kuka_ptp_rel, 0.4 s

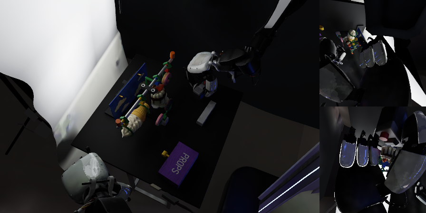R joints -27 -62 35 106 74 -136, 357 -150 54, 8 48 -88, -90 41 14, 51, tips 34 109 73, 37 33 79, 22 74 7, 37 72 -7, 50 71 -23. L joints -19 -34 78 -32 45 101, 455 319 203, -16 -55 -82, 95 -30 1, 58, tips 22 -113 80, 22 -29 82, 19 -76 9, 34 -74 0, 49 -77 -18. Camera 273 443 832, 21 -50 -84, -92 -40 0

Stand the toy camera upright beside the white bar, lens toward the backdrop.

R: PTP_REL {A1 0.87, A2 -10.30, A3 -1.37, A4 -2.40, A5 11.19, A6 0.26}
R: GRIP(4.8)
L: GRIP(62.8)
